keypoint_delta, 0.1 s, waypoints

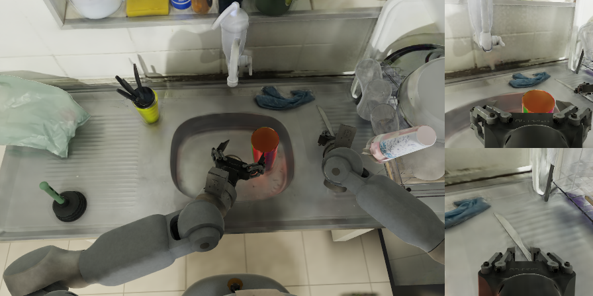R 360 945 480, 24 70 67, 95 -3 -31, 27. L 66 801 367, 38 45 81, 92 -7 -39, 101. Camera 955, 0 91 41, 100 0 0

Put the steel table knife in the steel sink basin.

R488503488482500499476500512 L499500500506499498498502501
